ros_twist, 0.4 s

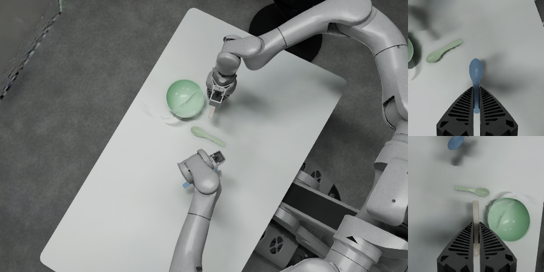R 507 -124 114, 3 15 -99, 96 27 7, 13. L 405 149 97, 0 0 -100, -91 41 0, 13. Camera 328 227 1366, 11 -17 -98, -84 -54 0

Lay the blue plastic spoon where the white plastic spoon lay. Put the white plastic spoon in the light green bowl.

right_twist: {linear: {x: 0.029, y: 0.018, z: 0.003}, angular: {x: 0.07, y: 0.00, z: -0.10}}
right_gripper: {position: 0.004}
left_twist: {linear: {x: 0.000, y: 0.000, z: 0.000}, angular: {x: 0.00, y: 0.00, z: 0.00}}
left_gripper: {position: 0.006}
